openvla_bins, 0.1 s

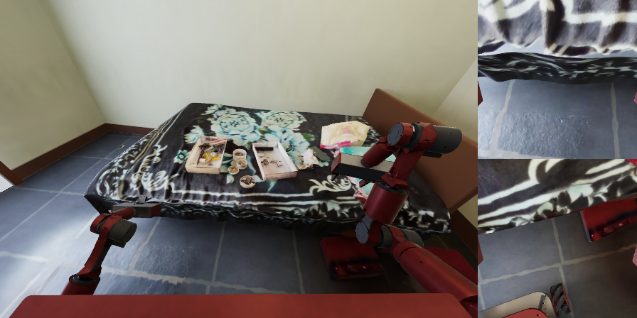R 424 84 636, 14 49 86, 94 21 -27, 92. L -422 219 781, -2 8 100, 100 4 1, 92. Base. Camera 720, 0 -79 -61

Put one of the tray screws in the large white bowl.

128 128 128 128 128 128 254 128 128 128 128 128 128 254 132 129 129
